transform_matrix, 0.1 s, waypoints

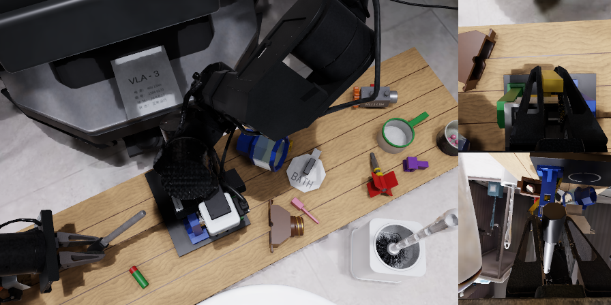R 268 -156 245, 13 82 -56, -99 4 -16, 17. L 302 34 244, 61 4 -79, 7 -100 0, 12. Camera 427 4 912, -33 12 -94, 34 94 0
right matrix: 0.103 -0.987 0.127 0.268 -0.576 0.045 0.816 -0.156 -0.811 -0.157 -0.564 0.245; gripper: 0.017
left matrix: 0.788 0.065 0.613 0.302 0.052 -0.998 0.040 0.034 0.614 0.000 -0.789 0.244; gripper: 0.012

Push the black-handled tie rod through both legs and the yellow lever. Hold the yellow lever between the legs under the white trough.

right matrix: 0.104 -0.986 0.128 0.267 -0.575 0.045 0.817 -0.156 -0.812 -0.158 -0.562 0.245; gripper: 0.000
left matrix: 0.781 0.076 0.619 0.304 0.068 -0.997 0.037 0.035 0.620 0.013 -0.784 0.246; gripper: 0.000
